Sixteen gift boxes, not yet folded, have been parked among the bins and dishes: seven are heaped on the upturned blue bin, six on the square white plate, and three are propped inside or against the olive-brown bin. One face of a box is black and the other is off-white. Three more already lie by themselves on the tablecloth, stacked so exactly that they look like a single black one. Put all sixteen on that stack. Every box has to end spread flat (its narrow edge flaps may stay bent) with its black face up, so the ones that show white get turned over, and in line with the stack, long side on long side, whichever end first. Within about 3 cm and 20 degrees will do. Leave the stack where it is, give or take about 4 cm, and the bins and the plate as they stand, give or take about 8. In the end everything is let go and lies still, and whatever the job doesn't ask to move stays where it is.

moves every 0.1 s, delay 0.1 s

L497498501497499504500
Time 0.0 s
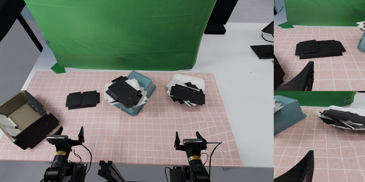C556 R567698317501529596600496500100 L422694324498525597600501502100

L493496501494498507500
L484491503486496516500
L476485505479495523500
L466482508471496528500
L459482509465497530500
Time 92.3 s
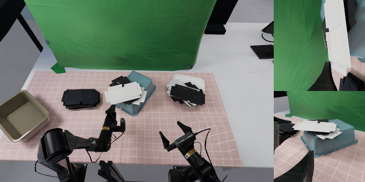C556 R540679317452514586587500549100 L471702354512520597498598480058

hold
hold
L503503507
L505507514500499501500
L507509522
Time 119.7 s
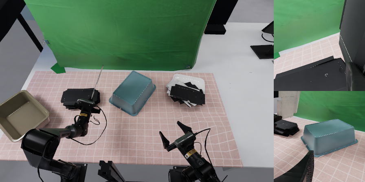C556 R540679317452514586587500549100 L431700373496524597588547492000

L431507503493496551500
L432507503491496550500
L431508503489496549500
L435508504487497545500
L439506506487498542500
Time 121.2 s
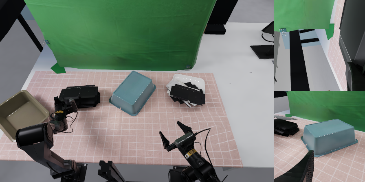C556 R540679317452514586587500549100 L388704374465524591505597476000

hold
hold
hold
hold
hold
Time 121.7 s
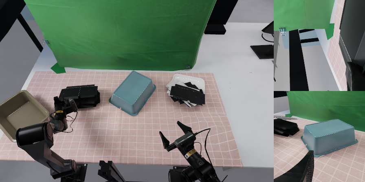C556 R540679317452514586587500549100 L387705375465524591506597477000

R504497507499504501500 L499502499
R507495514498507502500 L499504499
R517489530497515507491 L497509499502499500500
R525483542497522511491 L496512499503498501500
R535482554497526516491 L497510498503498501500
R540484561497527519495 L497508496
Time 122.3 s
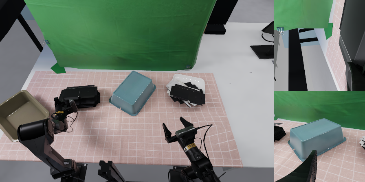C556 R548677329471517594596509528089 L386708376465522591506597478000

R541490557498524520493 L499505496501499501530
R531495541499515517495 L499503496500499500530
R533501541498512518500 L500501496499499500520
R540512544495511524495 L500499495492499498500
R550521547494512529495 L501497494485499497500
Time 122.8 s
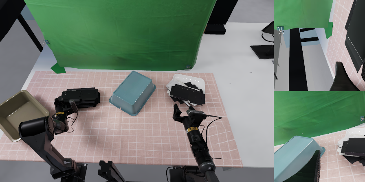C556 R563676348493518598594533500082 L386709375464522591506597478029

R555531540493512536493 L503497488481499496500
R558538533493511540495 L506497483481499496500
R561545521493511546493 L510495473486499497500
R561548511494510550494 L514492468491500499500
R555546499496509551492 L515492469496500500500
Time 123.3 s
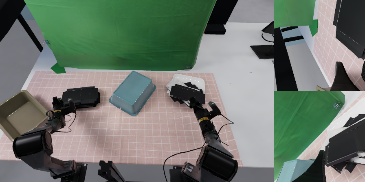C556 R589693362500529596560576476071 L387707369464542583510591459029

R548542491497509551495 L514495471
R533529489499506539493 L512496479500502499500
R522519490501504529495 L511495485502504499500
R511508494501502515500 L515491487506507498506
R504502497501501507500 L520485485508510497506
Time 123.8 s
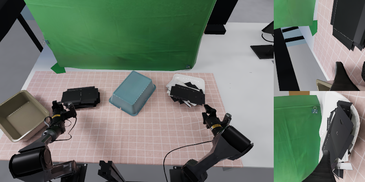C556 R606707359494531595505595469061 L392703361466541585510591459031

L525478483511513496508
L528473481513515496505
L530472480511517497507
L532472480509518497505
L531475482504516499507
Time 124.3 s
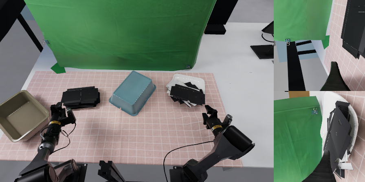C556 R607707358493530595501595470061 L400692354483529594508596472043

L530479483501515501505
L522484487500511502500
L516487491500508502500
L510491495500504501500
L505494498
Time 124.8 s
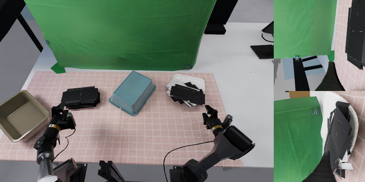C556 R607707358494530595501595470061 L409685348499527596502596473048

L502496499
L501497499
L501497500
L501497500
L501498500
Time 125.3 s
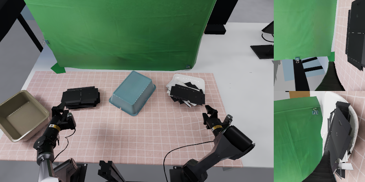C556 R607707358494530595501595470061 L409684348499527596502596473048

hold
hold
hold
hold
R502503508
R503505515501499500500
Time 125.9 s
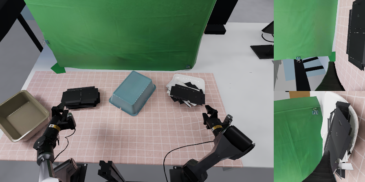C556 R607708359493530595501595470061 L409684348499527596502596473048

R503506523
R502506528
R500503526
R500503523
R500503520
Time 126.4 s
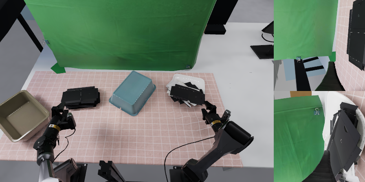C556 R608709368491528596502596472061 L409684348499526596502596474048

R500503518
R499503517
R499503517
R500503513
R500503509
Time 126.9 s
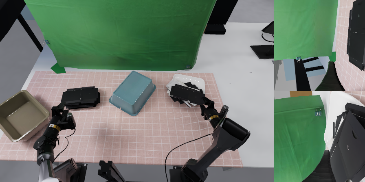C556 R607709374491528596502596472061 L409684348499526596502596474048

R500502505499502501494
R500503503499502501494
R501503502499502501478
R501504502499502502481
R500503501499502503472
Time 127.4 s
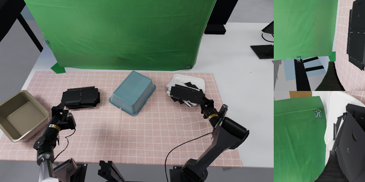C556 R608710376492528596500596472038 L409684348499527596502596473048

R500502501500502504480
R500500501500502505479
R499499501500502505487
R499495499500502504490
R499491497
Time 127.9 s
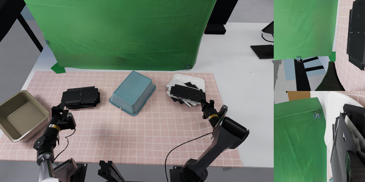C556 R608711376492529596495596471002 L409684348499527596502596473048

R499480492503500500500
R500472486505500498500
R500470483506499497500
R499470483506499497500
R497480489504499499500
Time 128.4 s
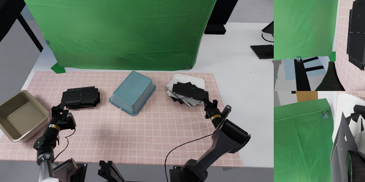C556 R609701372493523597497597477001 L409684348499527596502596473048

R496490494
R497497497
R497498497
R497498497
R497498497
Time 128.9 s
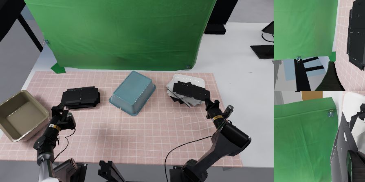C556 R609699371493521597497598479001 L409684348499527596502596473048

R498498498
hold
hold
hold
hold
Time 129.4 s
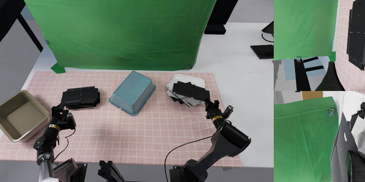C556 R608698370493521598497598479001 L409684348499527596502596473048

R494499501500500499500
R487497501
R471494502501499496500
R458491503502498494500
R447489504503496492500
R441488504503496492500
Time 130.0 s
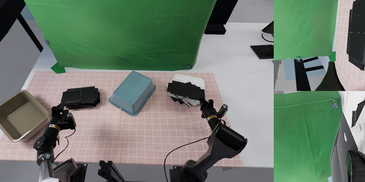C556 R597695370490519598501598481001 L409684348499527596502596473048

R438488504503495492500
R438488504503494492500
R438489504504493492500
R438489503504492493500
R437491503503492494500
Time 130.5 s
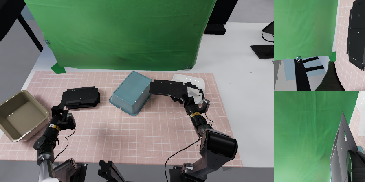C556 R569688372480513597513599489001 L409684348499527596502596473048

R436494503502492494500
R436498504501492495500
R436500505501492495500
R435500506501492496500
R433503506500492496500
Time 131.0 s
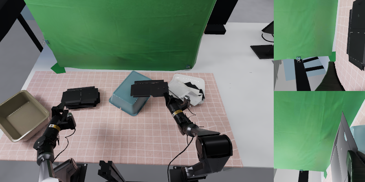C556 R541686373467511594520598496001 L409684348499527596502596473048

R433505506499493496500
R432505506499494496500
R432505506498495497500
R431505506498496498500
R431506505498497498500
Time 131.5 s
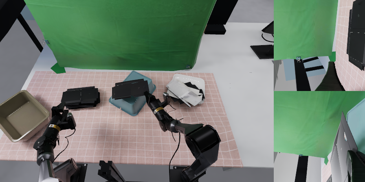C556 R510686375457512590524597499001 L409684348499527596502596473048

R431507504498497499500
R431510504497498499500
R431512503496498499500
R431517502495499499500
R431520502495499500500
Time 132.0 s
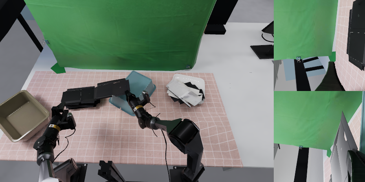C556 R482688378455513588523597498001 L409684348499527596502596473048

R431522501494500501500
R431522501494500502500
R430522500494499503500
R430522499494499504500
R434521498494499505500
